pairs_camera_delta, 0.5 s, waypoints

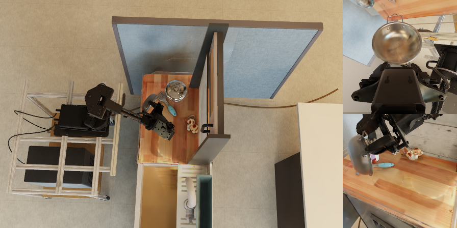R -84 -19 1317, -47 -55 69, -58 78 23, 35. Camera 1420, 0 -28 -96

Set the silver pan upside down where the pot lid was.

position x=+16 y=-2 z=+24 rotation rx=-3.2 ry=-20.5 rz=+21.9 grip=-4
